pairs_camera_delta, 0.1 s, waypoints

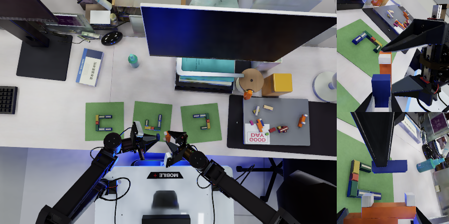R 4 113 823, -73 -52 44, 12 -74 -67, 63. L -56 117 808, 94 -17 28, 32 66 -68, 14. Camera 958, 3 -9 -100

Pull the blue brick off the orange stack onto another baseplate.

R: position x=-3 y=+2 z=-2 rotation rx=-0.2 ry=-0.1 rz=-0.3 grip=-41 | L: position x=+0 y=+4 z=+0 rotation rx=-0.3 ry=+0.0 rz=+0.8 grip=-7
